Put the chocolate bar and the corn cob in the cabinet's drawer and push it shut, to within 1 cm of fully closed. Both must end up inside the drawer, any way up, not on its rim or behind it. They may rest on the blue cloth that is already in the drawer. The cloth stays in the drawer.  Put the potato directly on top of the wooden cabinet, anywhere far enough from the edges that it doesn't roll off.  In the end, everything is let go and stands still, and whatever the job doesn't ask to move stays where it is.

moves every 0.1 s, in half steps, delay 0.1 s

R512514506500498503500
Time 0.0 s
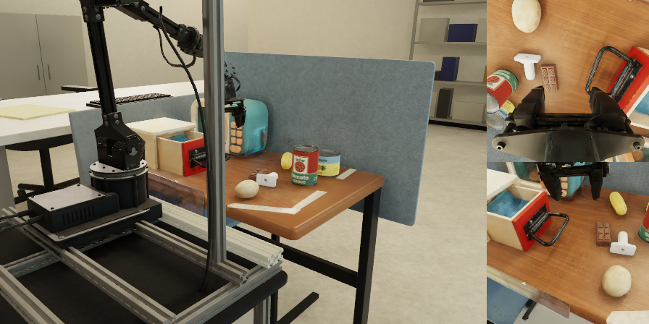C516 R492548476513599506411509545049

R520526510498496507500
R547554525494492512500
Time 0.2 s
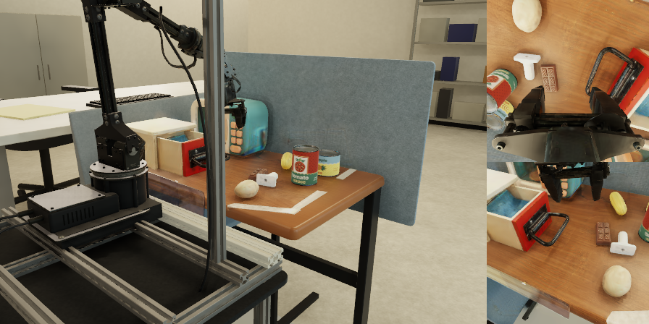C516 R493550476512599505410509543049

R570576535494488515500
R570582532492490516500
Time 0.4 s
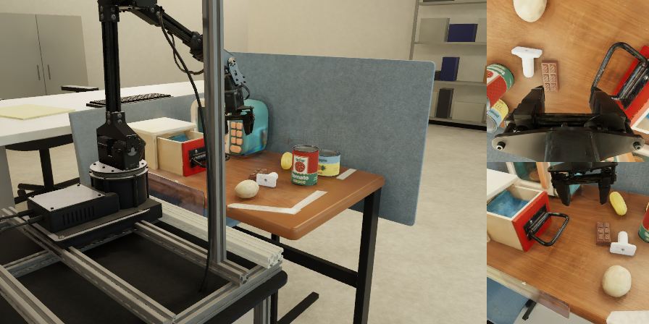C516 R498555480508600504407506537049

R562574528493492513500
R543550520495494509500
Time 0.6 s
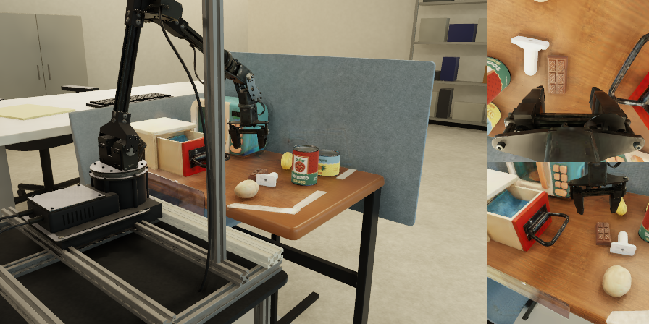C516 R506564483503600501406503533049

R526532510498498507500
R511512504
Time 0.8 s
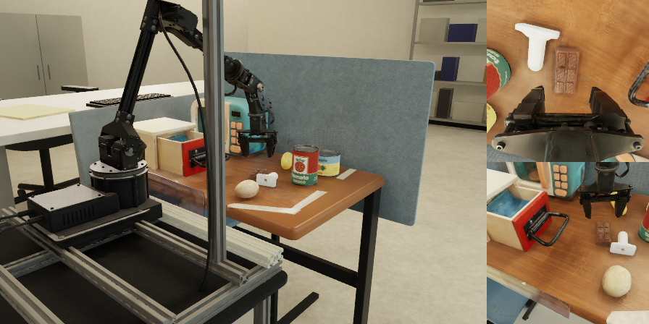C516 R510568485501600499405502530049

hold
hold
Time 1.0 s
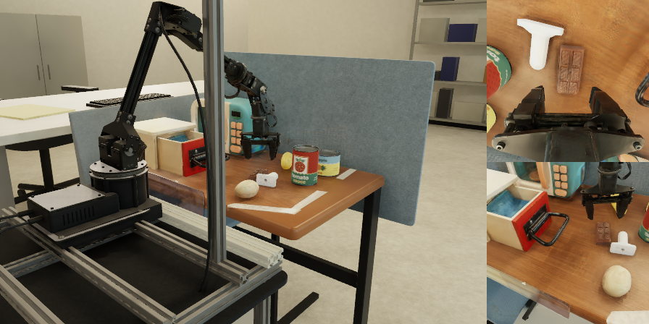C516 R511570485501600499404501530049

hold
R497512500
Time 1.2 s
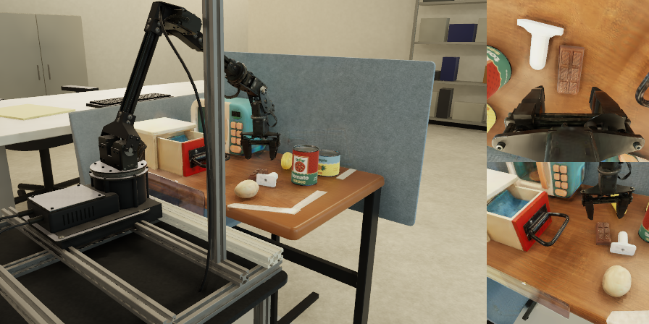C516 R511570485501600499405501530049

R497528500
R496540498
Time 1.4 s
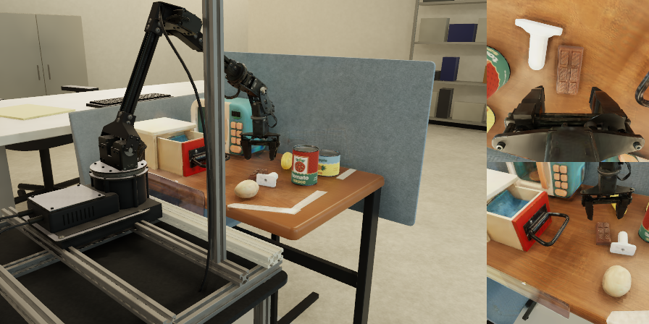C516 R511571486501600500405501530049

R497544500
R496540498
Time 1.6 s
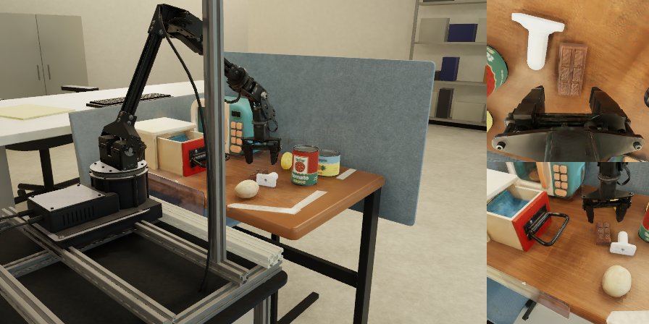C516 R512574486502600501405502530049

R495534496
R495518496500500503494
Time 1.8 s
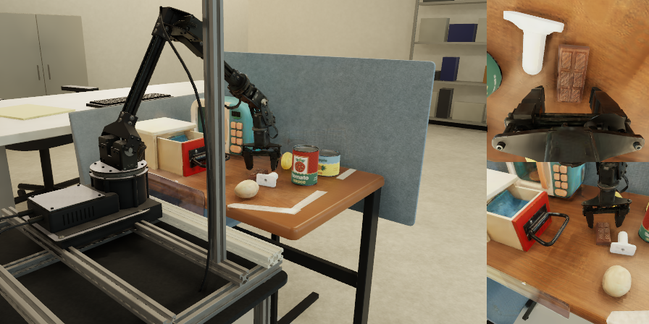C516 R512577486502600501405501530049

R495508496500500503494
R496504498498502501488
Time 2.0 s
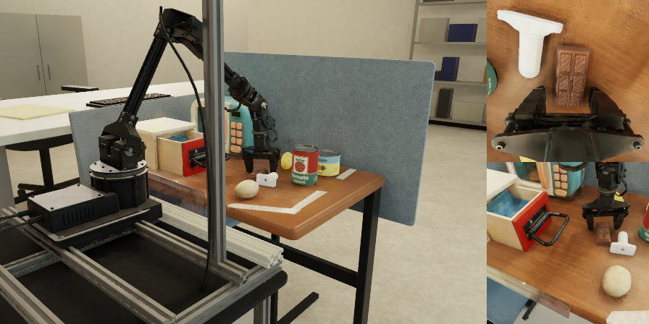C516 R511579486501600500405501530045

R496502498498502501488
R498504497498500501488
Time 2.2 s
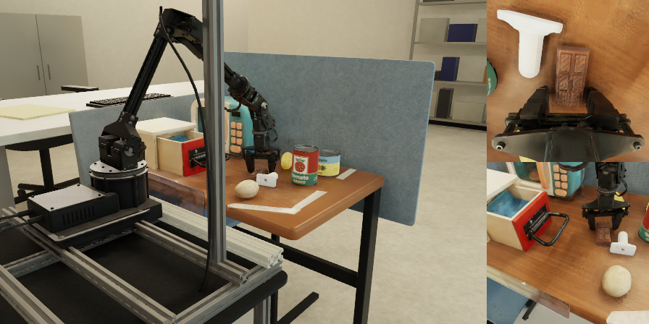C516 R511579486501600501405501530037

R495504496498500501488
R496502498500500500488
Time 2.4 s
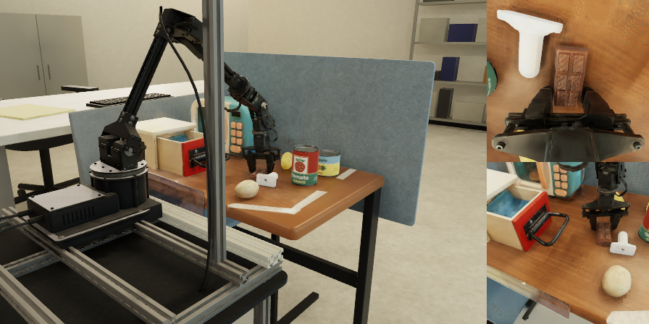C516 R511579486501600500405501530031

R499502498500500500488
R499502498498500501494
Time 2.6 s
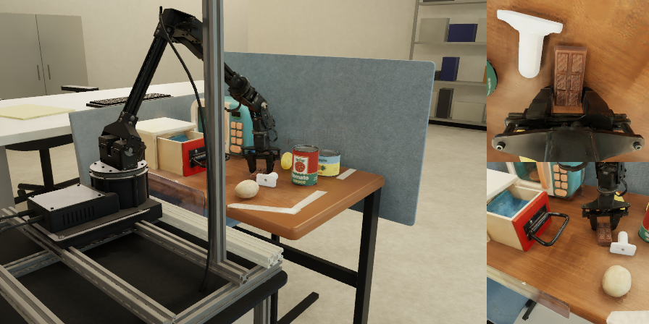C516 R511579486501600501405501530030

R499502498500500500494
R499502498500500500494
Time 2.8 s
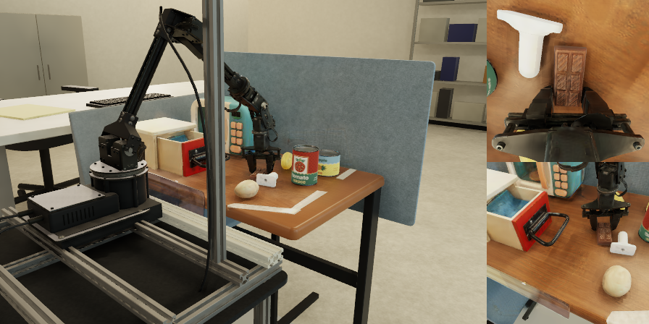C516 R511579486501600501405501530030

R499502498500500500504
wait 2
R497482500
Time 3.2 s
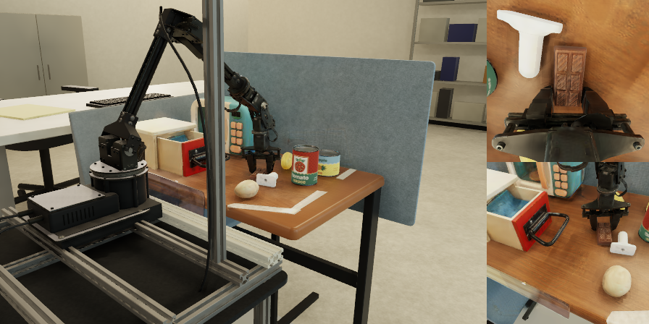C516 R511579486501600501405501530030

R496464501
R469434512502510506500
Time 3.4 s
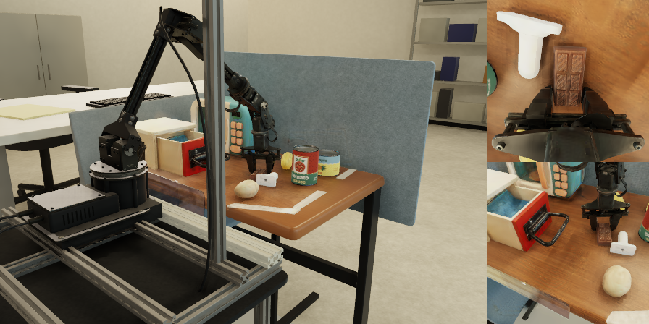C516 R511579486500600500405500530030

R444408526507520510500
R422402540512522509500
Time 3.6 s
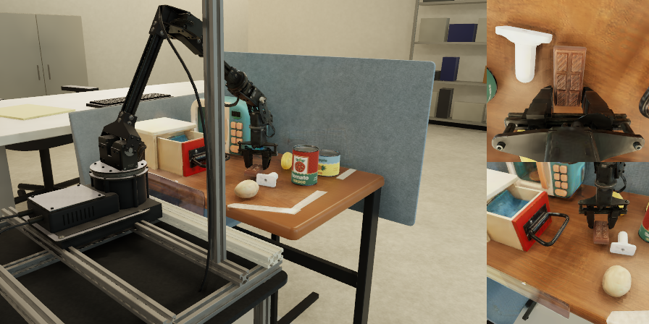C516 R507573486496600499407497536030

R405410543511524511500
R395426543510522513500
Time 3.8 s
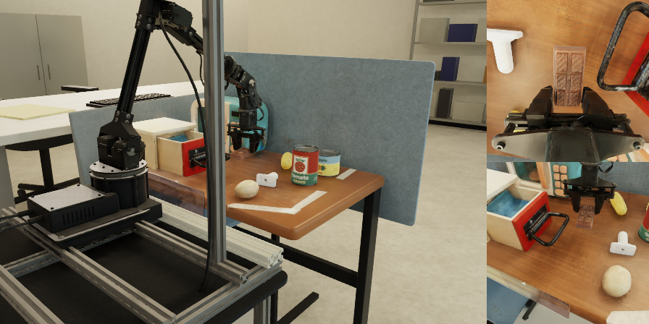C516 R499564490492600504411492545030

R389438545510518513500
R387452544510518513500
